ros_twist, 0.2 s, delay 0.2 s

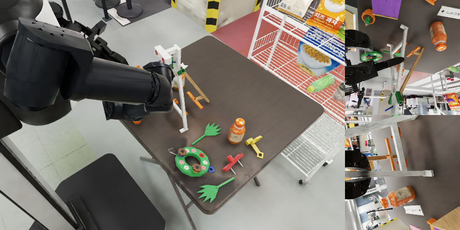R 463 -7 -1, 88 -1 -48, 14 96 23, 14. L 337 122 80, 42 -76 -49, 19 -45 87, 26. Camera -38 -644 820, 39 49 -78, 78 -63 0

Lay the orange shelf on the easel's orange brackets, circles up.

right_twist: {linear: {x: -0.006, y: 0.000, z: -0.002}, angular: {x: 0.00, y: 0.00, z: 0.00}}
right_gripper: {position: 0.028}
left_twist: {linear: {x: 0.000, y: 0.000, z: 0.000}, angular: {x: 0.00, y: 0.00, z: 0.00}}
left_gripper: {position: 0.027}
